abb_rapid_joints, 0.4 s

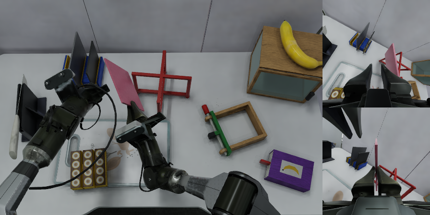R joints 63 128 -71 50 -60 -53, 378 107 183, 93 36 -4, 34 -85 40, 5. L joints -17 81 -60 18 28 -56, 396 212 243, 70 -7 -71, 29 -88 38, 23. Camera 5 4 999, 41 2 -91, 2 -100 -2
T_ROB_R: MoveAbsJ [63.5,127.9,-70.9,50.0,-60.3,-52.5], vmax, fine, tool0;
T_ROB_R: g_MoveTo 4.9;
T_ROB_L: MoveAbsJ [-17.2,81.1,-60.3,18.3,28.2,-56.0], vmax, fine, tool0;
T_ROB_L: g_MoveTo 22.5;

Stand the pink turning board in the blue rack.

T_ROB_R: MoveAbsJ [63.3,128.3,-71.1,49.0,-52.3,-52.8], vmax, fine, tool0;
T_ROB_R: g_MoveTo 0.0;
T_ROB_L: MoveAbsJ [-24.1,81.6,-65.9,18.2,40.0,-66.0], vmax, fine, tool0;
T_ROB_L: g_MoveTo 23.1;
